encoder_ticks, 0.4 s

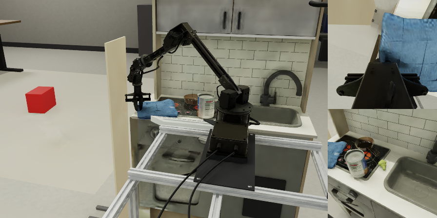R joints 58 53 -22 0 60 36, 372 -228 20, -1 0 -100, -93 -36 1, 9. Camera -27 819 451, 25 -90 -37, -96 -27 0
2704,2650,1793,2050,2734,2462,9

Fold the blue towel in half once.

2692,2623,1831,2086,2701,2434,7
